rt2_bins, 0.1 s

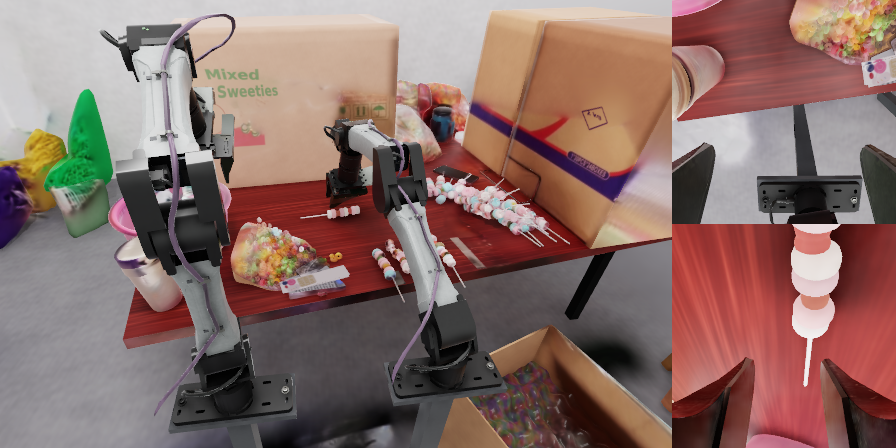R 557 -47 64, 32 5 -95, -94 -12 -32, 39. L 272 232 309, 47 0 -89, -2 -100 -1, 87. Camera -377 59 637, 81 -10 -58, -12 -99 0

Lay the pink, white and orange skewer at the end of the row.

0 126 128 118 127 133 128 137 128 128 128 128 128 128 0
